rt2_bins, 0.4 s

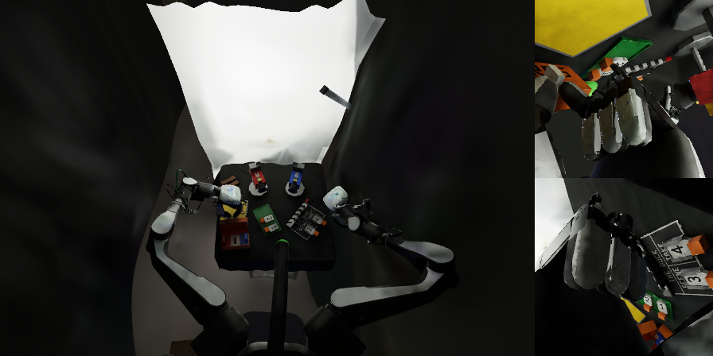R 424 -270 91, 0 1 -100, -92 -40 0, 97, tips 26 133 65, 32 7 74, 21 72 4, 37 72 -9, 51 70 -22. L 405 187 62, -71 -14 -69, 17 -98 2, 7, tips 28 -89 78, 26 -54 80, 14 -73 20, 29 -74 7, 44 -78 -6. Camera -118 18 1182, 54 2 -84, 1 -100 -1

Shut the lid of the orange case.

0 128 128 128 128 128 128 0 128 128 128 128 128 128 128 128 128 128 128 128 128 128 128 126 127 129 129 128 128 244 128 128 128 128 128 128 128 128 128 128 128 128 128 128 128
